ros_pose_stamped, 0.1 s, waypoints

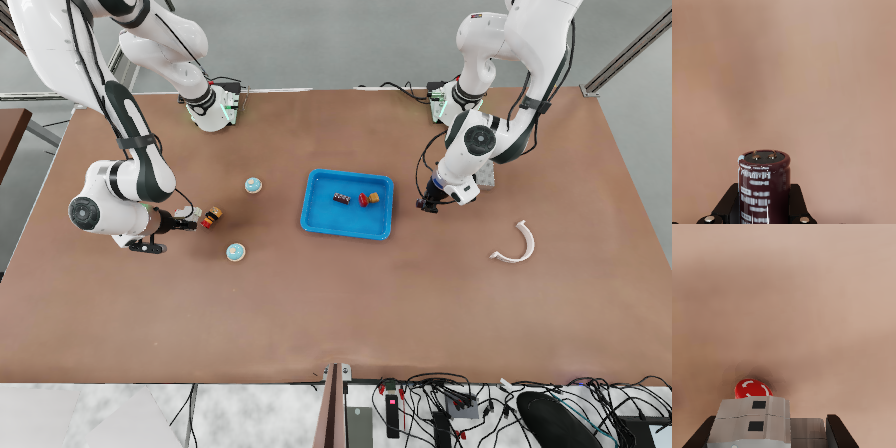R 524 -509 103, -26 1 -97, -11 -99 2, 68. L 454 325 111, 0 -3 -100, 98 -17 1, 32. Camera 816 24 948, -33 -1 -94, 0 100 -1
right_pose: {position: {x: 0.5244, y: -0.5091, z: 0.1029}, orientation: {x: 0.990, y: -0.058, z: -0.130, w: 0.001}}
right_gripper: {position: 0.0680}
left_pose: {position: {x: 0.4538, y: 0.3249, z: 0.1114}, orientation: {x: 0.766, y: 0.643, z: -0.009, w: 0.012}}
left_gripper: {position: 0.0323}

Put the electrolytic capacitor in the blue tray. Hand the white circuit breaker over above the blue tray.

right_pose: {position: {x: 0.4868, y: -0.4419, z: 0.1149}, orientation: {x: 0.942, y: -0.307, z: -0.126, w: -0.041}}
right_gripper: {position: 0.0279}
left_pose: {position: {x: 0.4710, y: 0.2185, z: 0.1026}, orientation: {x: 0.766, y: 0.643, z: 0.000, w: -0.001}}
left_gripper: {position: 0.0000}
